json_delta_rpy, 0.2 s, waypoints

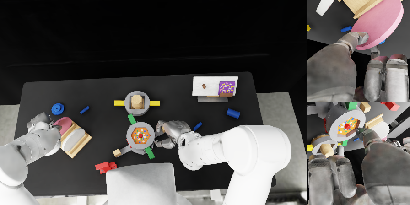R 392 -73 179, 6 48 -88, -96 26 8, 39, tips -58 -67 200, -54 -115 198, -30 -76 98, -10 -80 91, 9 -86 81. L 506 367 131, 12 -12 -98, 61 79 -2, 8, tips -41 87 188, -41 103 188, -25 80 97, -5 82 92, 13 87 82. Camera 69 -34 1240, 41 -3 -91, -10 -99 -2

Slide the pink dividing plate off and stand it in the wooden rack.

{"right": {"position": {"x": 0.0, "y": 0.1, "z": 0.0}, "grip": 0.45, "thumb": {"thumb_x": 0.3, "thumb_y": -0.6, "thumb_z": -0.1}, "index": {"index_x": 0.3, "index_y": 0.7, "index_z": -0.2}, "middle": {"middle_x": 0.0, "middle_y": 0.1, "middle_z": 0.1}}, "left": {"position": {"x": 0.8, "y": -1.0, "z": -3.7}, "rotation": {"roll": -0.1, "pitch": -0.1, "yaw": 0.0}, "grip": 0.00, "thumb": {"thumb_x": 0.1, "thumb_y": -0.1, "thumb_z": 0.0}, "index": {"index_x": 0.0, "index_y": -0.1, "index_z": -0.1}}}
